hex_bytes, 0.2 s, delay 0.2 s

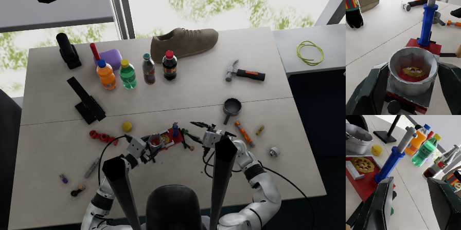R 57 907 393, -88 12 46, 33 -54 78, 37. L -76 937 353, 66 27 71, 74 -3 -67, 50. Camera 1047, -1 90 44, 100 1 0

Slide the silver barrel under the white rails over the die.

7F37B38948768A39DD90D800800800800800800E5E
